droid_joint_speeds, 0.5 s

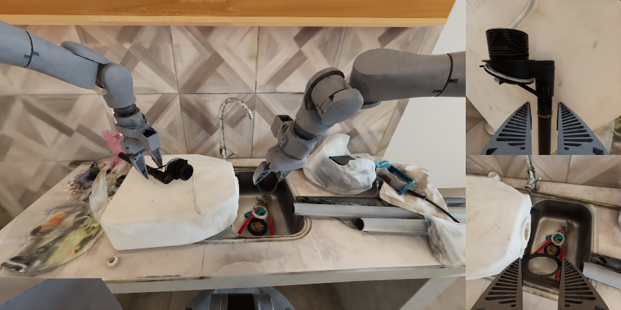R joints 25 -60 -109 -129 150 -28 -58, 254 -84 186, 42 20 -89, 27 -96 -9, 73. L joints -49 50 150 -92 -17 -9 -55, 329 322 168, 21 -1 -98, -80 57 -18, 51. Base. Camera -235 25 560, 86 0 -50, 0 -100 0

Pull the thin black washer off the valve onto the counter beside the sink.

[0.27, -0.04, -0.31, 0.10, 0.16, -0.16, -0.06, 0.42, -0.07, 0.02, 0.00, -0.02, -0.01, 0.00, -0.06, 0.56, 0.000, 0.000, 0.000]
